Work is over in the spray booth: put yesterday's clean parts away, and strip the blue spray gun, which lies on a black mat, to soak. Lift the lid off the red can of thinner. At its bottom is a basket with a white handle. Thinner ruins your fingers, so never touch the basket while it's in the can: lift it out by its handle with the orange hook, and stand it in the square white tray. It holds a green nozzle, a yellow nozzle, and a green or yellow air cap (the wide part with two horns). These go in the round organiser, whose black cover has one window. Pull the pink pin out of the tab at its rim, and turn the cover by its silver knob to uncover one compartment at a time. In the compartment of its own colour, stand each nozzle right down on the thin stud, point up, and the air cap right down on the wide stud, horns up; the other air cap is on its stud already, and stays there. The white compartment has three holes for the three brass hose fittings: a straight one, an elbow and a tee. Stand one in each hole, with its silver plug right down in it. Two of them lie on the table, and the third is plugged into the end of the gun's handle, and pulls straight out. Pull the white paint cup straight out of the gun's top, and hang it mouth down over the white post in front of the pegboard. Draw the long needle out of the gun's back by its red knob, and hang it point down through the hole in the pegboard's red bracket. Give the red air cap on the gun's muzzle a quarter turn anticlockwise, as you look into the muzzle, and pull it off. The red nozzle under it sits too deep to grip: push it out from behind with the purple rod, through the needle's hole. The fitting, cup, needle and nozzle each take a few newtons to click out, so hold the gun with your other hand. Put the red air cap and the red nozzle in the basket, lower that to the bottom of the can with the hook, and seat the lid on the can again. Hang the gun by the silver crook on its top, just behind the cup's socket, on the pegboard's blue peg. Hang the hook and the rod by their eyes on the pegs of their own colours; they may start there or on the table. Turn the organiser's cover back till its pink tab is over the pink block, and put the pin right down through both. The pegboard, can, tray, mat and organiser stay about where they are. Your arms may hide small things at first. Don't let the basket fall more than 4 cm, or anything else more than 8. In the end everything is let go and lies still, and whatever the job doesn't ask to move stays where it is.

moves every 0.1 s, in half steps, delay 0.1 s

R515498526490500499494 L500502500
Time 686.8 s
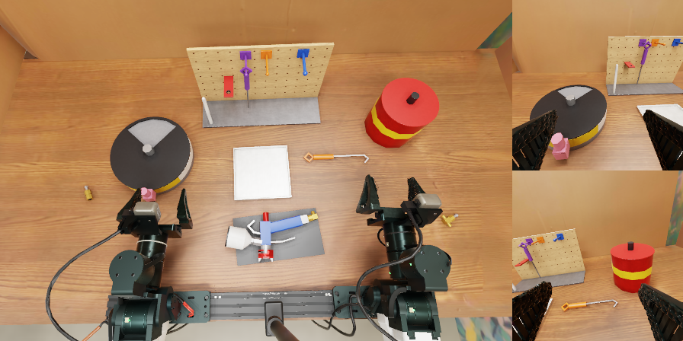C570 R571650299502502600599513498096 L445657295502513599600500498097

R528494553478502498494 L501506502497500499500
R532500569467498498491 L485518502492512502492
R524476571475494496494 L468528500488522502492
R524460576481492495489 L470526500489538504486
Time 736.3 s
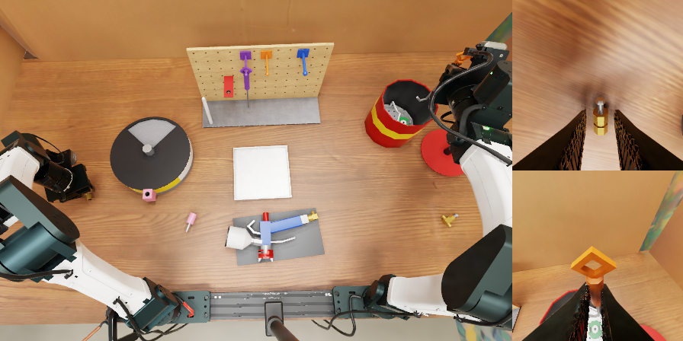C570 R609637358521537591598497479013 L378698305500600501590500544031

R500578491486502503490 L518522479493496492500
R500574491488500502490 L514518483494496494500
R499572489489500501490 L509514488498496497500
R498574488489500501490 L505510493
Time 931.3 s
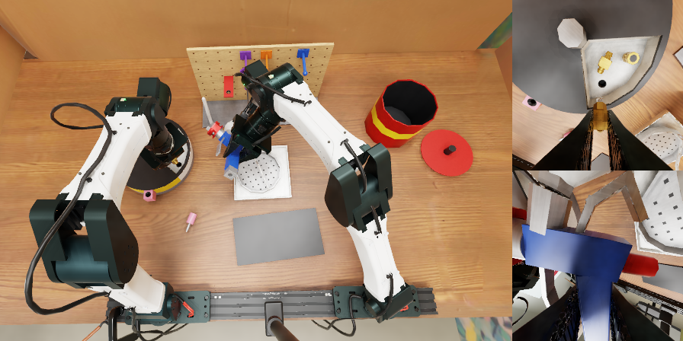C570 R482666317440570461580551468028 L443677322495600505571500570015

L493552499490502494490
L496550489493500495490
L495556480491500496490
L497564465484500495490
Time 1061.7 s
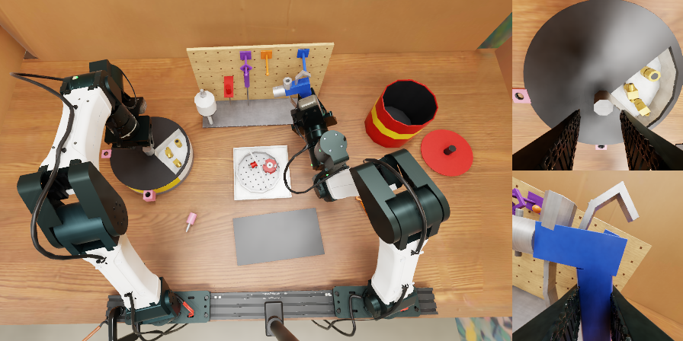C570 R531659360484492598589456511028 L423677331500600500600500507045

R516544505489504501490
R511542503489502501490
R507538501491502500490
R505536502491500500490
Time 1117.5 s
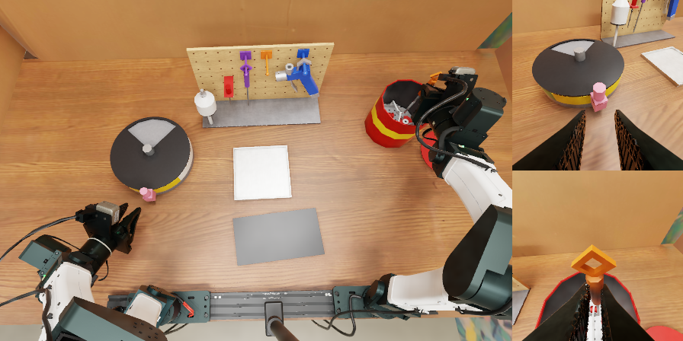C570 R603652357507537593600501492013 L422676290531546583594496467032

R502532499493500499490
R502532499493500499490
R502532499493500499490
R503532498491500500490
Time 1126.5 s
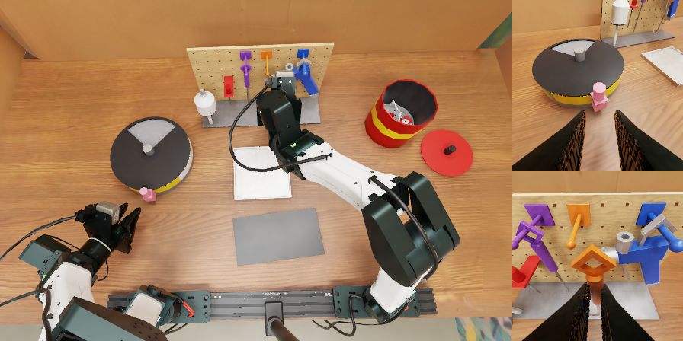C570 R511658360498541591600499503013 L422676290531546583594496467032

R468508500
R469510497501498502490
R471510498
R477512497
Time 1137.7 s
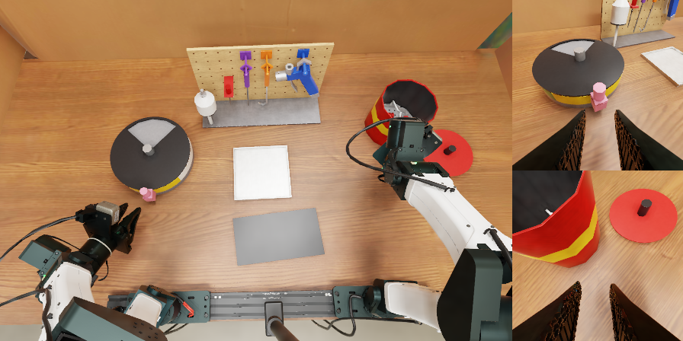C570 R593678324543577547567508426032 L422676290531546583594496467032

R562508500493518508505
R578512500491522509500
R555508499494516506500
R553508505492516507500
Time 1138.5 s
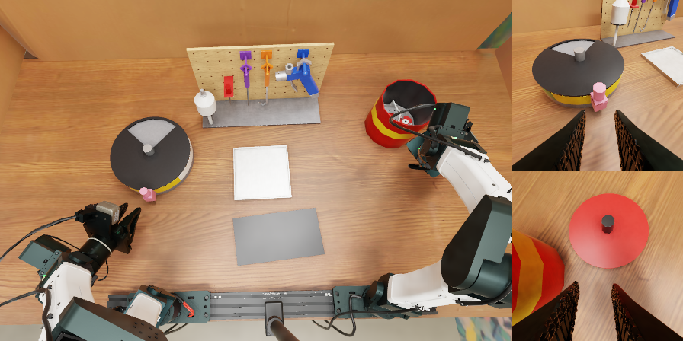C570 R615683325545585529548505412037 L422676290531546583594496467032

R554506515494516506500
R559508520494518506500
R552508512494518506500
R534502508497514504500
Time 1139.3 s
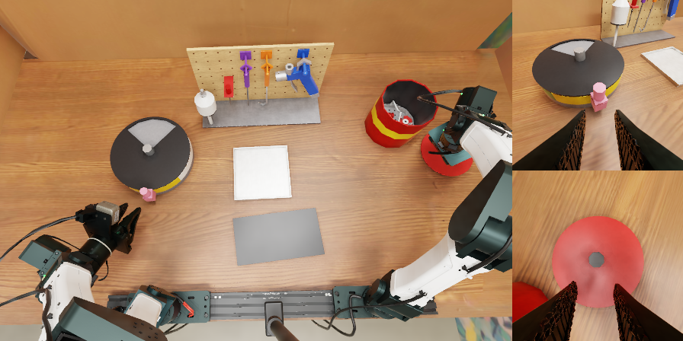C570 R630686330543588518537500407041 L422676290531546583594496467032

R516498505498510501500
R518498504500510500500
R518498504500508500500
R517500502498508501500
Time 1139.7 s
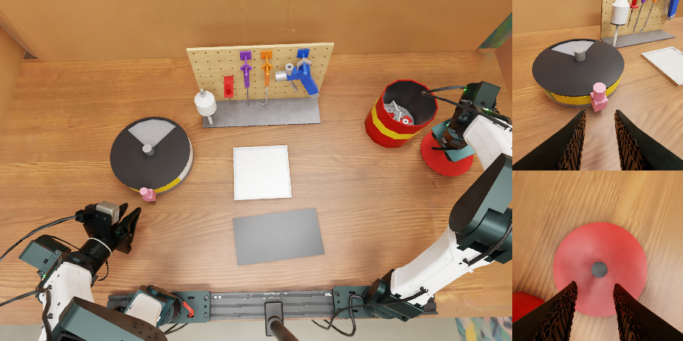C570 R632687332543589516534500406041 L422676290531546583594496467033

R511498499498508501500
R506498499500506500500
R503496496
R501496497
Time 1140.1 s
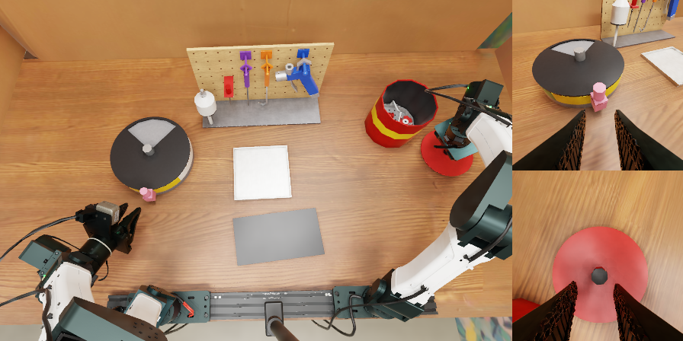C570 R634687333543589515533500406041 L422676290531546583594496467033

R501496497
R501496497
R501498497
R501498497
hold
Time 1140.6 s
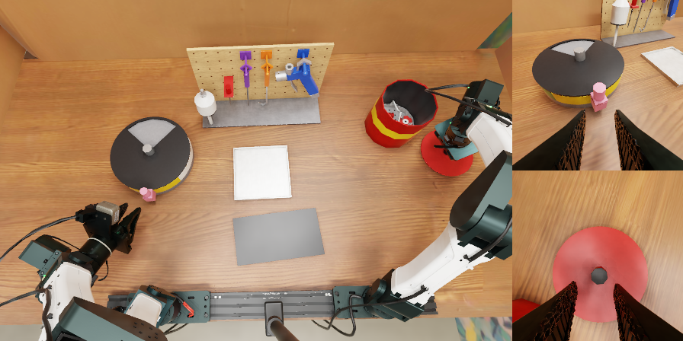C570 R634687333543589515532500405041 L422676290531546583594496467033

hold
hold
hold
hold
R498508492497500499500
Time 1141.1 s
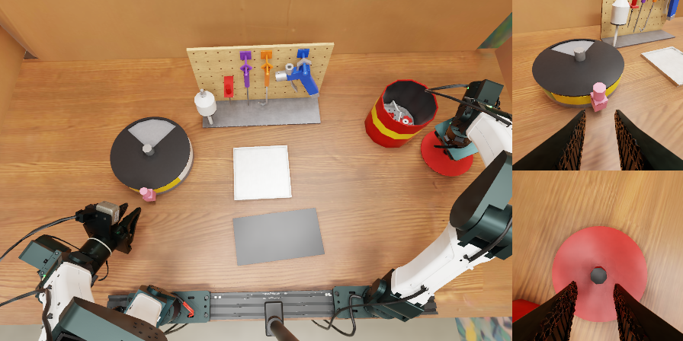C570 R634687333543589514531500405041 L422676290531546583594496467033

R493518483494500501500
R497532486496498500496
R499544487
R499546482494498501500
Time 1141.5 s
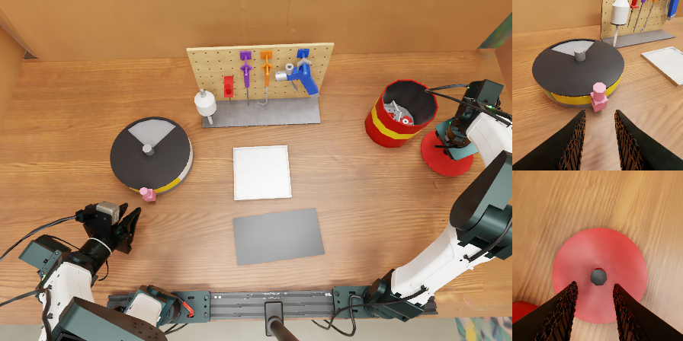C570 R634687333544589515531501405039 L422676290531546583594496467033

R500552479490498503500
R503550480492498502500
R502546483492498502500
R503540485492496502495
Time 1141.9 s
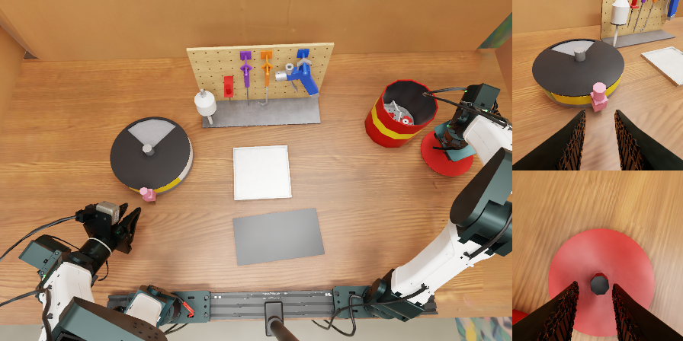C570 R636691333544588515530501405038 L422676290531546583594496467033

R504532491495496503495
R506526494
R507522501498496501500
R506516506
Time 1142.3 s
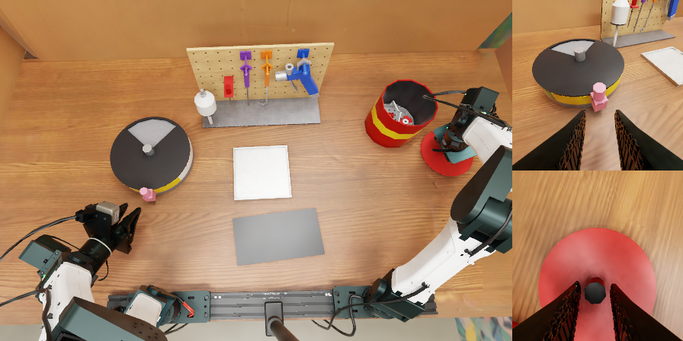C570 R637694333544589514530500405034 L422676290531546583594496467033

R503510505
R503506505
R503504505
R503504505
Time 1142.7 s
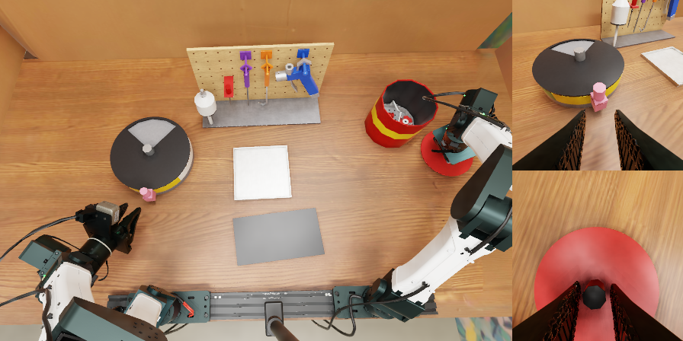C570 R637695333544589514530500405034 L422676290531546583594496467033

R502504503
R502504503
R499504503
R497504502
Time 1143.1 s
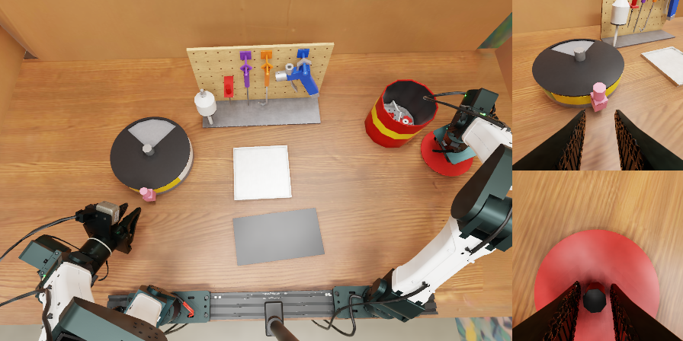C570 R638695333544589514531500405034 L422676290531546583594496467033

R497502502
hold
hold
hold
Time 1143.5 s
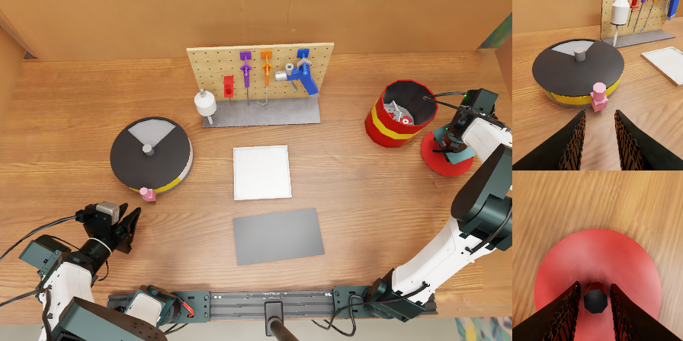C570 R638696333544589515532500405034 L422676290531546583594496467033

R500500500500500500466
R500500500500500500466
R499500498500500500481
R499500498500500500481
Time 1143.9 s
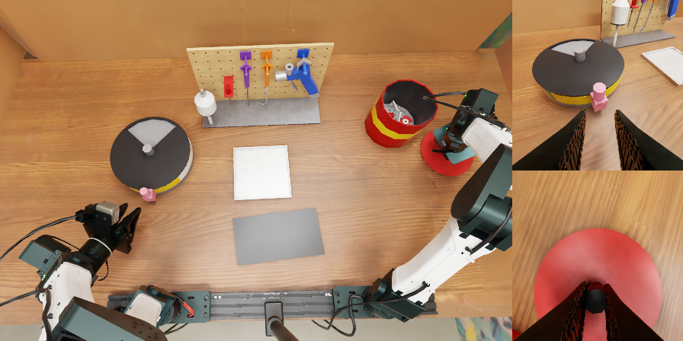C570 R638696334544589515532500405020 L422676290531546583594496467033

R499500498500500500481
R503480505505500497490
R506460510509500495490
R505442509509500495490
R504426507507500496490
R504404507509500495490
R509384511512500493490
R508356514515500489490
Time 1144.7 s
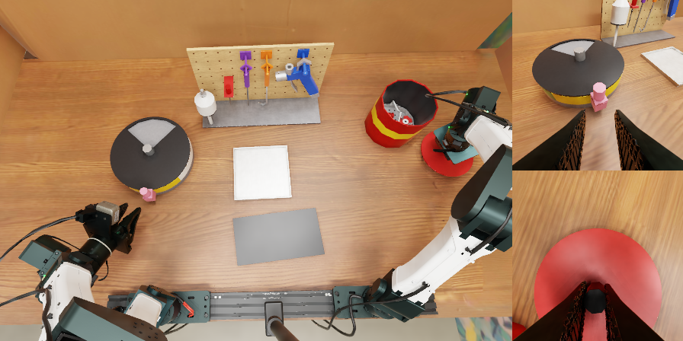C570 R637693332542590512532498405020 L422676290531546583594496467033

R507336512515498489490
R494322515515494489490
R495360516515494489490
R487358518516492491490
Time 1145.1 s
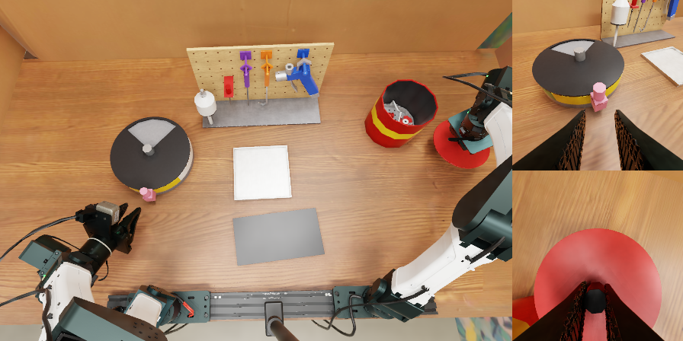C570 R637676333542590514533499406020 L422676290531546583594496467033

R461382524506490494490
R439388539503486496490
R426406555508488493490
R426436555508492493490
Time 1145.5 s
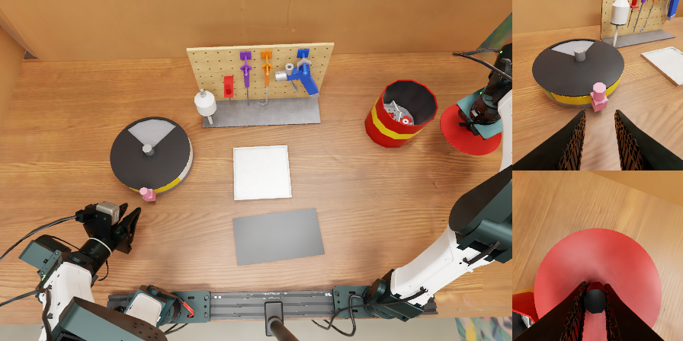C570 R631660337541590516539499408020 L422676290531546583594496467033

R429466545503496496490
R431482541
R432484543503502496490
R432482543504502495490
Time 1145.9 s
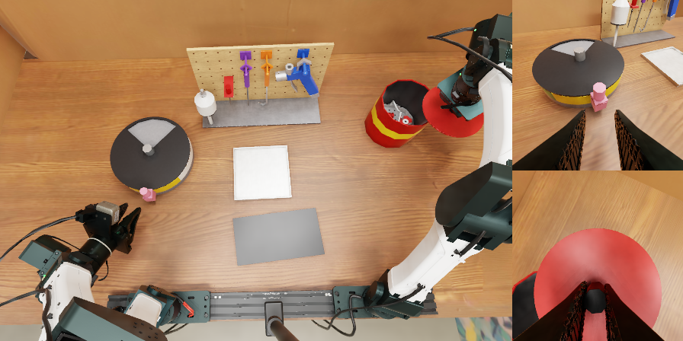C570 R618655345540590520545500411020 L422676290531546583594496467033

R431482541506502494490
R436482538504504495490
R457484526503506494490
R466494521503506494490
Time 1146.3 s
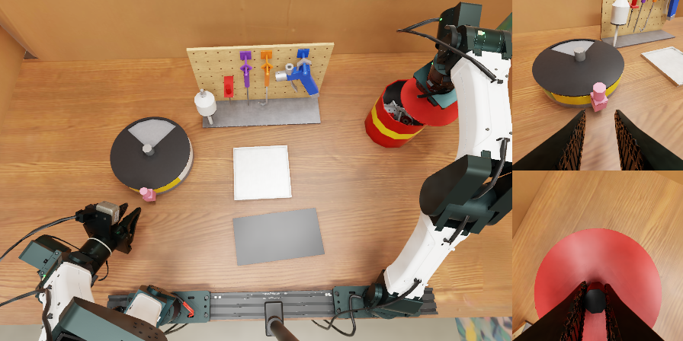C570 R607655352539590521547500412020 L422676290531546583594496467033

R472498516502506495490
R469500515499506494490
R471500514499504494490
R482498508506504494490
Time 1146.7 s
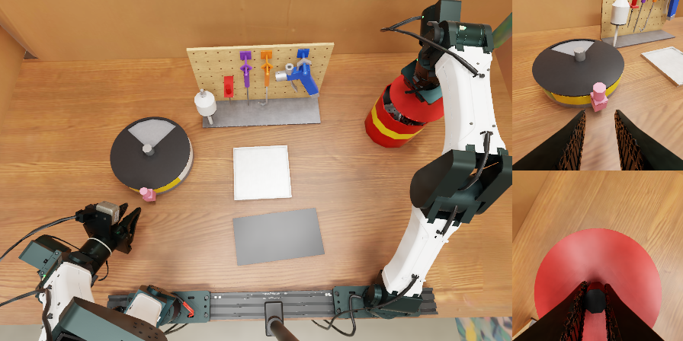C570 R601656355539590520547499412020 L422676290531546583594496467033

R492496502510504494490
R500500496508506493490
R498492485502504495490
R500480488503504494490
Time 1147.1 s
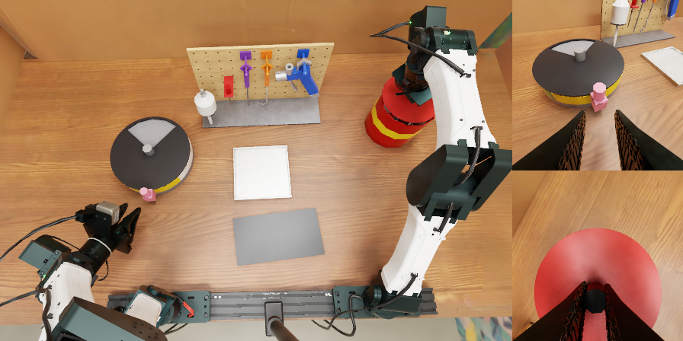C570 R600662358539590521547500412020 L422676290531546583594496467033

R500484488502504495490
R500490488502504495490
R500490488502504495490
R500490488
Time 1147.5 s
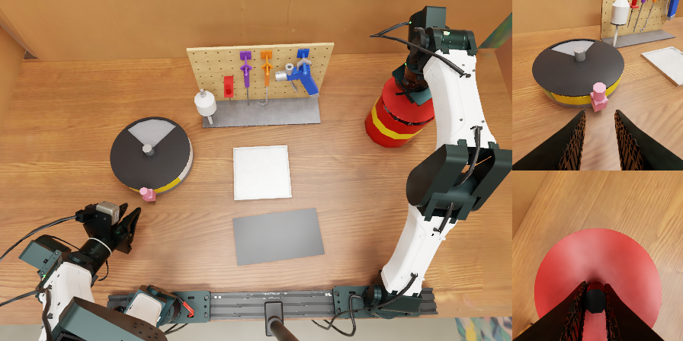C570 R600662358540589521546500411020 L422676290531546583594496467033

R499490487
R499490487
R499490487
R499490487
R499490487
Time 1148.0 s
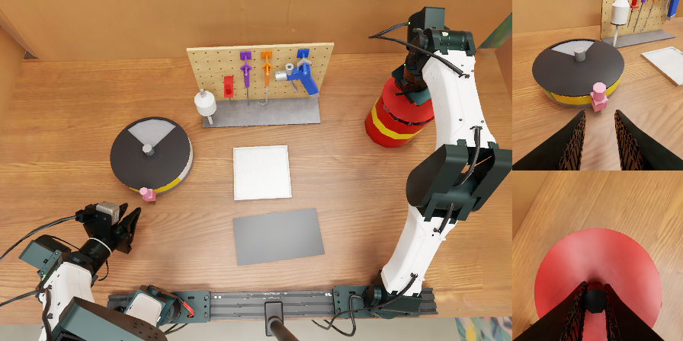C570 R600662358540589521546500411020 L422676290531546583594496467033

R499488489
R499488494
R498488497
R499488498
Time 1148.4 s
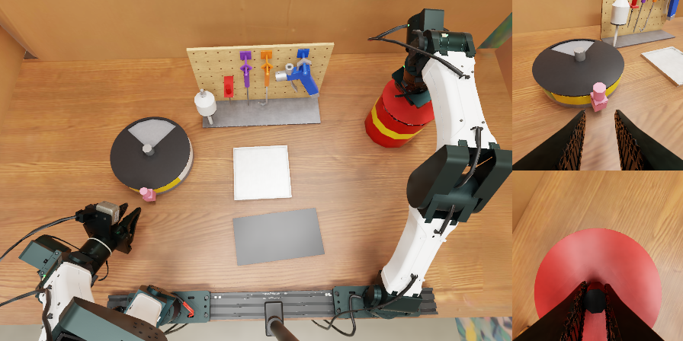C570 R600662357541589520545499411020 L422676290531546583594496467033

R498488501
R498488501
R501490502
R501492502
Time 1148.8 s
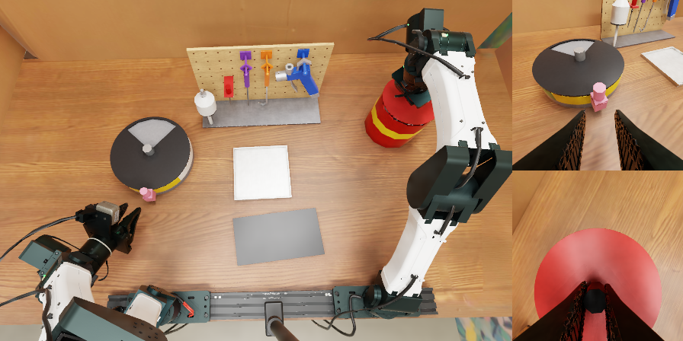C570 R600661356542589520545499411020 L422676290531546583594496467033

R501494502
R501496502
R501496502
R501496502
R501496502
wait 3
R503504501
R505510502499502503490
R505512502
R505518502
R503524501
R503524501
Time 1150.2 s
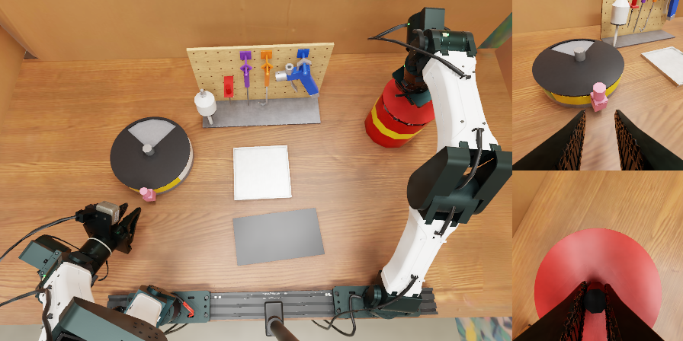C570 R600661357542588521545500411020 L422676290531546583594496467033

R503524496
R503520496
R503520496
R503520496
R503520496
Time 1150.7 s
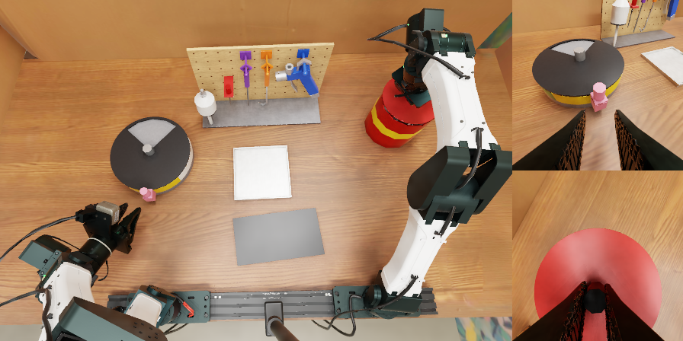C570 R600661357542588521545500411020 L422676290531546583594496467033

R501514497
R500510500
R500508500
R500508500
R500508500
R500508500
R500506500
R500506500
R498506501
R498504501
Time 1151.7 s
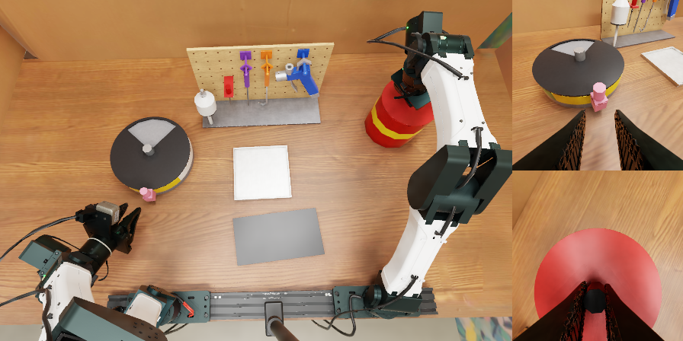C570 R600663356541589520544500410020 L422676290531546583594496467033

R498504501
R498504501
R498504501
R498504501
R498504501
R498504501
hold
R498504501498498501520
R498504501498498501520
R500504500498498501517
R503502498
R503502498
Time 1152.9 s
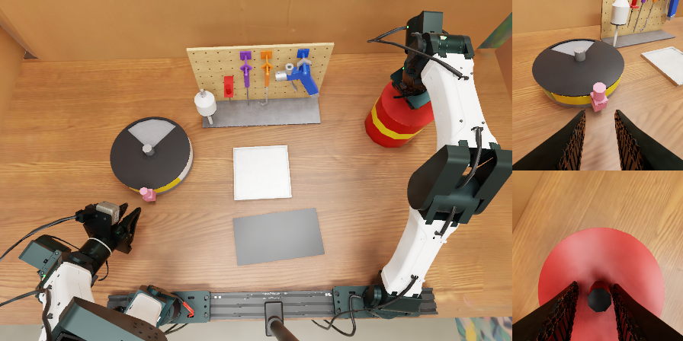C570 R599663357540589521545501411039 L422676290531546583594496467033

R503502498
R504492503501500497500
R502482508503500498500
R489460501
R477440497
R474442494503500498500
